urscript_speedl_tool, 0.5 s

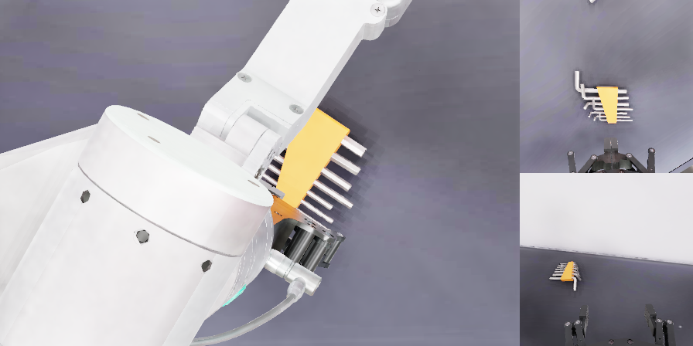R 221 560 157, -14 58 80, 99 1 17, 70. L -38 651 84, 11 97 20, 85 2 -52, 0. Camera 718, -6 99 15, 100 6 0

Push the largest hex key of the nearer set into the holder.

speedl(in_tool([0.000, 0.000, 0.000, 0.00, 0.00, 0.00]), a=5) # right
rq_move(0) # right
speedl(in_tool([0.005, 0.035, 0.011, -0.04, -0.16, 0.05]), a=5) # left
rq_move(255) # left
